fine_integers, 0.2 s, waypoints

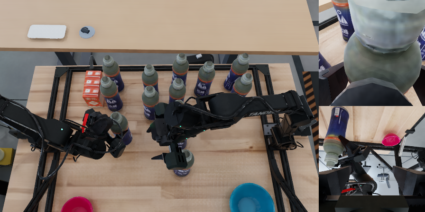R -84 31 309, -14 71 -69, -98 -18 1, 79. L 22 157 181, 56 -61 -56, -73 -68 0, 64. Camera -293 4 1018, 42 1 -91, -1 -100 -1
-8394,3117,30868,-19221,16078,8305,7912,2195,15699,18070,22712,-9946,12153,6359

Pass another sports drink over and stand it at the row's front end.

-8394,3117,30968,-19306,16023,8267,7964,2783,16316,18139,22845,-9587,12535,2295
